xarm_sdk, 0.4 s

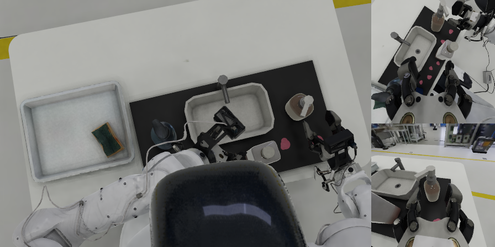R 302 -355 136, 96 25 -13, 25 -97 0, 63. L 262 -106 235, 29 -63 -72, -83 -54 14, 66. Camera 160 20 1348, 15 -2 -99, -16 -99 0
right.set_servo_cartesian([301.7, -355.5, 136.3, 178.5, -82.7, 16.0])
right.set_gripper_position(444)
left.set_servo_cartesian([262.1, -106.5, 235.4, 169.0, -42.7, -49.1])
left.set_gripper_position(470)

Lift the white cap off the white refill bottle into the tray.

right.set_servo_cartesian([301.8, -355.6, 136.4, 178.1, -82.7, 16.3])
right.set_gripper_position(439)
left.set_servo_cartesian([241.2, -149.9, 237.3, 175.9, -37.8, -61.2])
left.set_gripper_position(445)
